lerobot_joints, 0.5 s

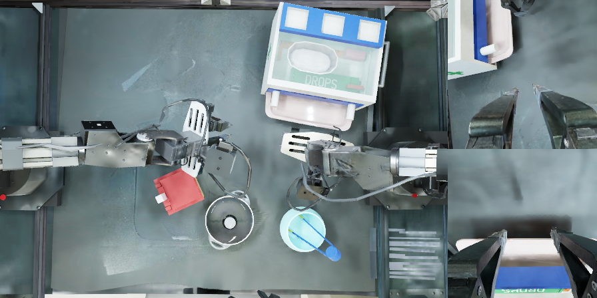R joints -4 -7 45 -19 55 -72, 76 -222 66, 26 -5 -96, 16 99 -1, 49. L joints 5 7 24 34 16 -4, 81 -27 141, 21 -69 -69, -88 17 -44, 16. Camera 1 -1 861, 6 -3 -100, 0 -100 3
{"right_j1.pos": -3.9, "right_j2.pos": -7.1, "right_j3.pos": 45.2, "right_j4.pos": -18.7, "right_j5.pos": 54.8, "right_j6.pos": -71.9, "right_grip.pos": 86, "left_j1.pos": 5.0, "left_j2.pos": 7.2, "left_j3.pos": 23.9, "left_j4.pos": 34.1, "left_j5.pos": 15.6, "left_j6.pos": -4.0, "left_grip.pos": 27}

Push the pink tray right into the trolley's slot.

{"right_j1.pos": -4.7, "right_j2.pos": -4.6, "right_j3.pos": 47.4, "right_j4.pos": -20.7, "right_j5.pos": 50.2, "right_j6.pos": -70.1, "right_grip.pos": 87, "left_j1.pos": 5.2, "left_j2.pos": 7.2, "left_j3.pos": 24.7, "left_j4.pos": 34.6, "left_j5.pos": 15.5, "left_j6.pos": -4.5, "left_grip.pos": 28}
